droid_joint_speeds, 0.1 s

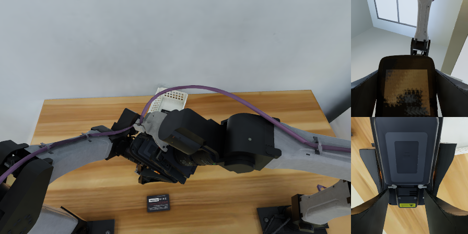R joints 73 94 92 -52 7 11, 133 47 228, 29 52 -80, 87 -50 -2, 49. L joints -33 91 42 -20 83 -113, 131 42 197, -49 -86 -11, 87 -50 -2, 75. Camera -47 72 742, 52 -7 -85, -8 -100 4

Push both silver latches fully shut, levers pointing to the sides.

[-0.02, 0.04, 0.07, -0.04, -0.01, -0.01, 0.43, -0.05, -0.03, -0.03, 0.08, 0.03, -0.10, 0.61]
